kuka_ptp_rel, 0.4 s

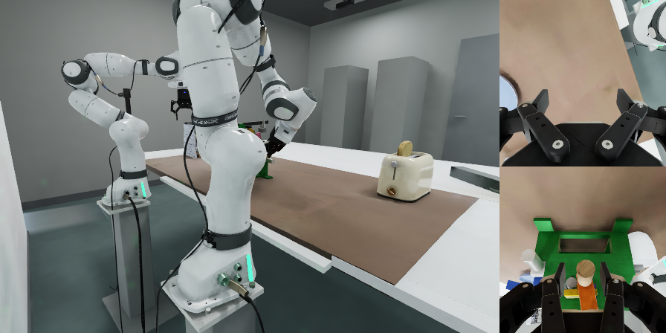R joints -15 -13 37 -143 69 130 67, 411 -99 130, 2 67 -74, -100 2 0, 46. L joints -44 -58 24 -145 20 90 88, 283 398 271, 0 1 -100, -90 43 0, 87. Camera -346 -914 327, 62 75 -22, 77 -64 0

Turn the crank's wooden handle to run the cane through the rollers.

R: PTP_REL {A1 0.03, A2 -0.02, A3 0.03, A4 -0.13, A5 0.14, A6 0.18, A7 -0.21}
R: GRIP(5.5)
L: GRIP(87.6)
